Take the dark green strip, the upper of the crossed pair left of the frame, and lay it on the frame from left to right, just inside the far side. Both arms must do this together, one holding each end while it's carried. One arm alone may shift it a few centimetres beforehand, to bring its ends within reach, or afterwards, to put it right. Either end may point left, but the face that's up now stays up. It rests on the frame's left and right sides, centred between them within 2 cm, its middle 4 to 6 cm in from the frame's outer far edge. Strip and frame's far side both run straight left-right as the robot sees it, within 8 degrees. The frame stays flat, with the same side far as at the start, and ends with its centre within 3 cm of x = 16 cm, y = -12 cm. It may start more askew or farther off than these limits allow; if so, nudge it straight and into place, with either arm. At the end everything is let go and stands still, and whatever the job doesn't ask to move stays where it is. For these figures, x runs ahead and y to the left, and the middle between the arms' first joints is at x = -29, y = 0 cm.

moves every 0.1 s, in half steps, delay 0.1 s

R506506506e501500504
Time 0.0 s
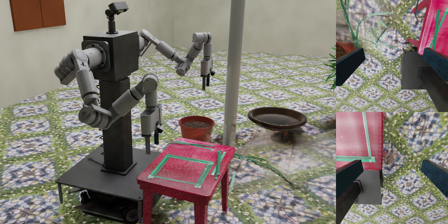C520 R484671592501600501468501405094e432632578 L562652778500600501466501406094e533617817

R522526526504500501500e508504512 L496504495
R542552542509500501500e514508521 L496504495
R557574558510500503500e521508529 L497502497
R560594568508502504500e525508534
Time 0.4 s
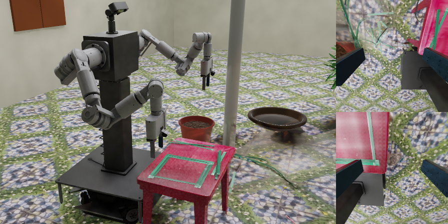C520 R491680598500600505468504405094e434633581 L562652778500600501466501406094e533617817

R559610572e526508538
R549616567501500502500e527508539
R541618556496500501500e527504539
R529608541494500500500e523502536
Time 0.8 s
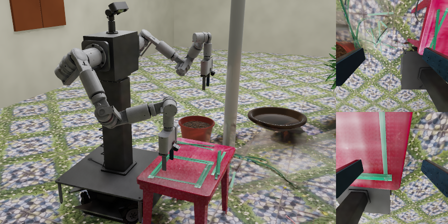C520 R502704611499600506467505406094e439635588 L562652778500600501466501406094e533617817

R521594529491500499500e520502531
R514568516491500499500e518500526
R506540511e510500516
R501512510e505500507
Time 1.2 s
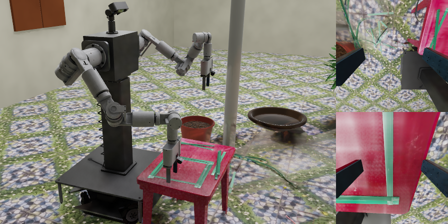C520 R507722615500600500467500406094e442635594 L562652778500600501466501406094e533617817

R500498506
R499498504
R500498506
R498498507
R498498507
R499498504
hold
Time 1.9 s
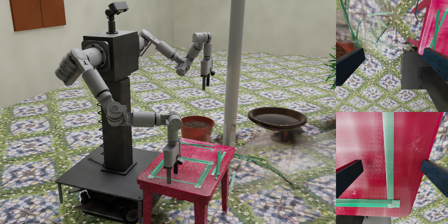C520 R507723615500600500466500406094e443635595 L562652778500600501466501406094e533617817

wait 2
L502504493e501500496
L505518473496496501500e497506486
L511538447494490502500e494512472
L515556429495486504500e490516461
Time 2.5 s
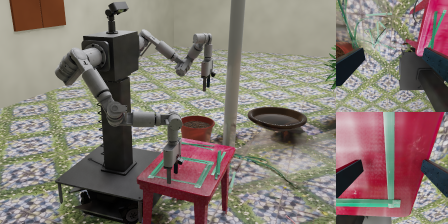C520 R507723615500600500466500406094e443635595 L563655774499600499468499405094e533618815

L519572410495484504500e486520450
L520588402494482500500e481524441
L519600398495482498500e475528437
L515608397499484496500e472524432
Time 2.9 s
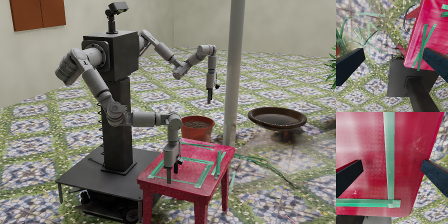C520 R507723615500600500466500406094e443635595 L567672755498600495480494402094e529622804

L512614400500486494500e468522427
L509614406500490489500e464522428
L501610413502494487500e461518431
L495602421504498486500e460514434
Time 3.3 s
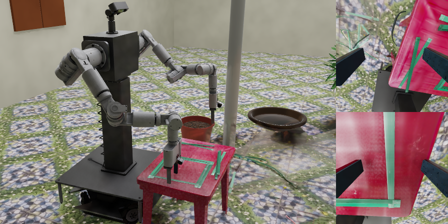C520 R507723615500600500466500406094e443635595 L570696734505600495490496401094e522627789

L490592429503502484500e460510436
L486574437501506485500e462508448
L483564447502508487500e466502451
L484548455502508489500e471500459
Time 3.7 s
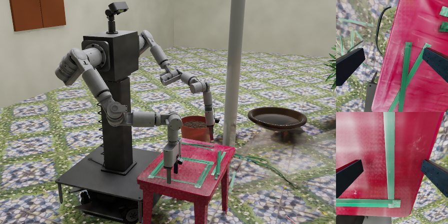C520 R507723615500600500466500406094e443635595 L568715720516599497487499401094e514629776

L486532467502508493500e479498469
L493518479501506496500e488500483
L497506492e497502497
hold
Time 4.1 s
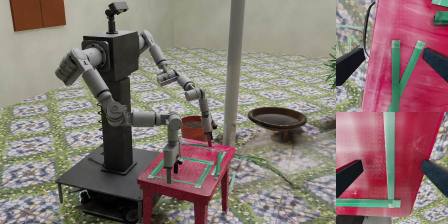C520 R507723615500600500466500406094e443635595 L566721714521598497483501401094e510629770

hold
hold
hold
R500502500500500500460 L500502500500498500460
R500504500500500500460 L499504498500498500460
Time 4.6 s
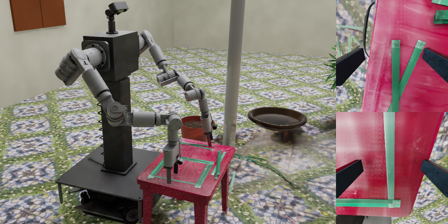C520 R507723615500600500466500406089e443635595 L566721714521598497483501401089e510629770

R502504499500500500460 L500504500500500500460
R500502500500500500460 L499502498498500501460e512496509
R500502500500500500473 L500504500500500500473e513494508
R502504499500498500487 L498506501500500500487
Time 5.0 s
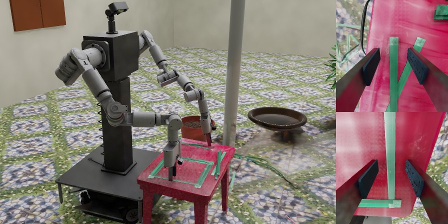C520 R507723615500600500466500406039e443635595 L565723713521598497483500401039e511628771

L500504500
L500504500
R501502502 L500504500
R501504502 L499504498
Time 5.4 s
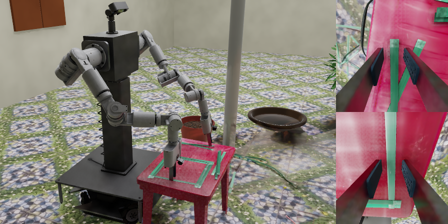C520 R507724616500600500467500406031e443635595 L566723713521598497483500401031e512628771

R500504500 L499504498
hold
R500502500 L500504500
R501504502 L500506500
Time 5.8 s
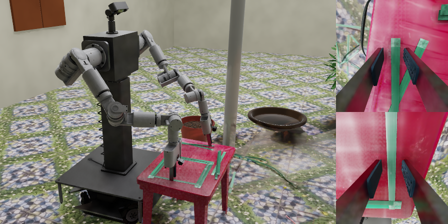C520 R507724616500600500467500406031e443635595 L566724714521598497483501401031e511628770

R502504499 L499504498
hold
R500504500 L500504500
R501506502 L500506500
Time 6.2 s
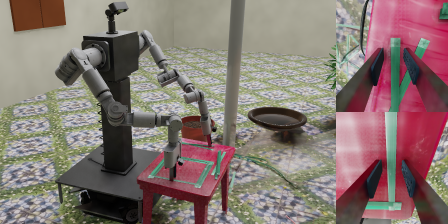C520 R508725615500600500467500406031e443635596 L566725713521598497483501401031e511628770

R500504500 L500504500
R500504500 L500502500
R498504501 L500504500
R498504501 L499504498
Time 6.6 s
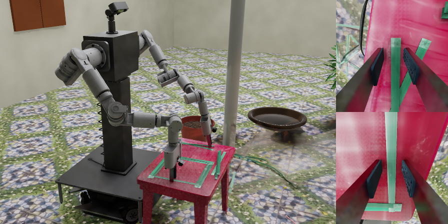C520 R508726616500600500467500406031e444635596 L566726714521598497483501401031e511627769

R500504500 L499504498
R500500500 L500500500
R500500500 L500500500
hold
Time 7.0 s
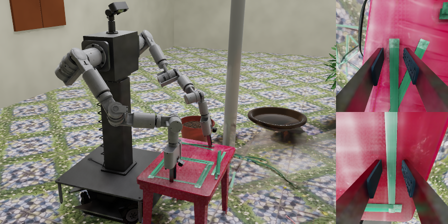C520 R508726616500600500467500406031e443635596 L566726713521598496483500402031e511627769

hold
R501502502
hold
R500504500
R500504500
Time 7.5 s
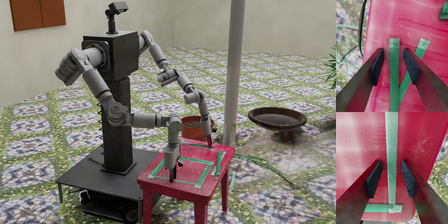C520 R508726616500600500467500406031e443635596 L566726713521598497483500401031e511627769

R500504500
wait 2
R500500500
R500498500
R498496501
hold
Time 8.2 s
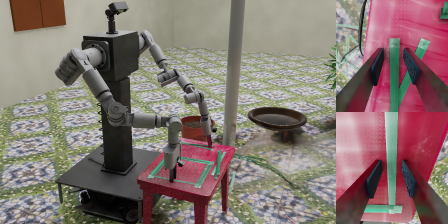C520 R508726616500600500467500406031e443635596 L566726713521598497483500401031e511627769

hold
hold
hold
R500502500500500500478 L500500500500500500476
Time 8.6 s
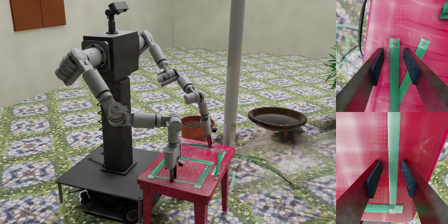C520 R508726616500600500467500405031e443635596 L566726713521598497483500401031e511627769

R500502500500500500478 L500500500500500500476
R500498500500500500488 L500494500500500500486
R500496500500500500494 L500488500500500500493
R500498511500500500494 L500494506500496500494
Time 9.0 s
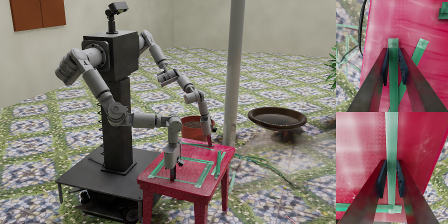C520 R508726616500600500467500405014e443636597 L566725712521598496483500401014e511627769

R500498523500500500495 L501498510501490502494
R499498528 L501500510501490502490e506492500
R499500522 L500500506500494500490
R499500522 L503500508500492500490
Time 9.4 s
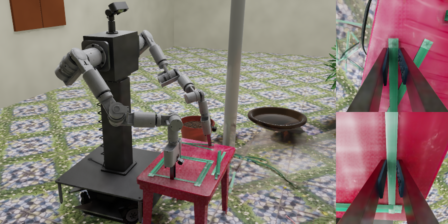C520 R507726620500600500467500406014e444636598 L566725714521598498489500401014e512627770

R499500526 L501500510501490502490
R499500528500498500490 L501498508501490502490
R499500522 L502498506500492500490
R500500523 L502500506500492500490
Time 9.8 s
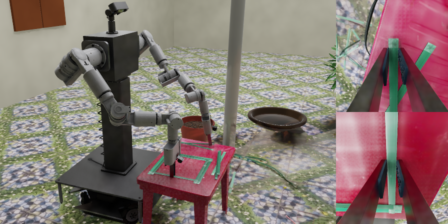C520 R507726625500600500468500405014e444637600 L566725716520598499496500400014e512627770

R499500526 L501500508501490502490
R499500528 L501498508500490500490
R499500522500498500490 L502498506500494500490
R499500509 L501500504
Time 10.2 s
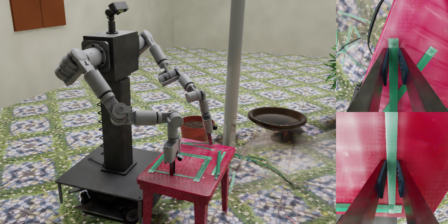C520 R507726630500600500468500405014e445637603 L567724717520598501503500400014e512626770

hold
R500500500500500500514
R500500500500500500512
R500500500500500500507
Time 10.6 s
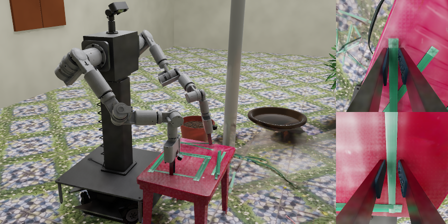C520 R507726631500600500468500405023e445637603 L566724718520598501503500400014e512626770

hold
hold
hold
R500494500500500500506
R502488499500500500506
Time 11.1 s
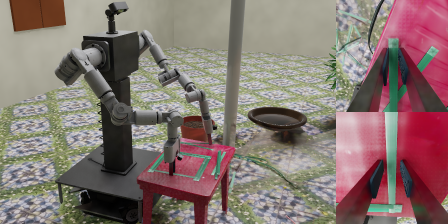C520 R507726631500600500469500405028e445637603 L566724718520598501503500400014e512626770

R500480500
R500474500
R502472506
R501474508
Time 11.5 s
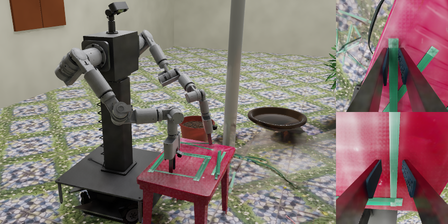C520 R507722632500600500469500405032e446636603 L566724718520598501503500400014e512626770

R500476511
R500474511
R501476508
R501478510
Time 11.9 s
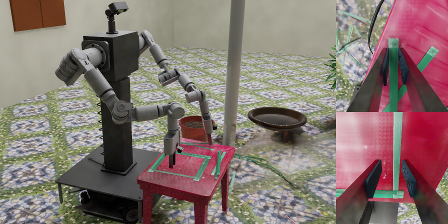C520 R507716634500600500469500405032e447635602 L566724718520598501503500400014e512626770

R501476515
R502476516
R502476516
R501476515
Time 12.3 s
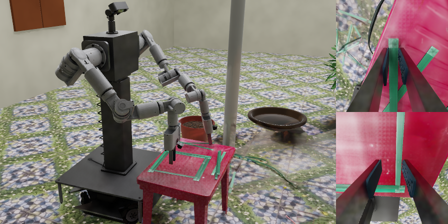C520 R507711636500600500468500405032e448634602 L566724718520598501503500400014e512626770

R501478515
R501478515
R501484510
R502484512
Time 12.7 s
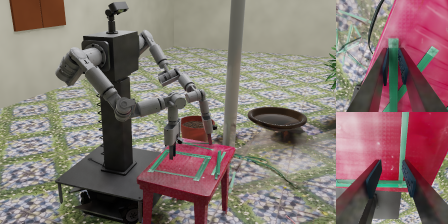C520 R507706639500600500468500405032e450632604 L566724718520598501503500400014e512626770

R502480516
R502480518
R503478520
R500478519
